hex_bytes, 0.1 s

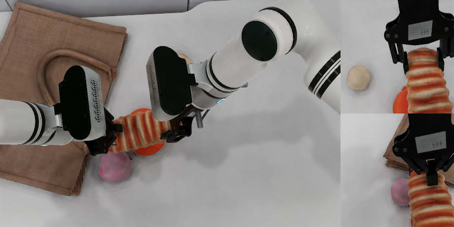R -7 783 237, -40 91 -6, -14 0 99, 44. L -95 781 221, 47 86 21, 14 16 -98, 0. Camera 932, 0 95 30, 100 0 0

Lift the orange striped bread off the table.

800800800800800800FFF80280D8007FF8377F7539
